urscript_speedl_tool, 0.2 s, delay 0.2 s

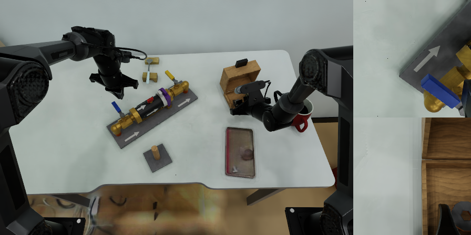R 215 696 450, -24 66 71, 95 0 32, 37. L -203 579 410, 0 100 0, 98 0 -21, 0. Camera 728, -3 87 48, 100 3 0

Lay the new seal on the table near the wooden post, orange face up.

speedl(in_tool([-0.013, 0.004, 0.026, 0.00, 0.00, 0.00]), a=5) # right
rq_move(158) # right
speedl(in_tool([0.000, 0.000, 0.000, 0.00, 0.00, 0.00]), a=5) # left
rq_move(255) # left
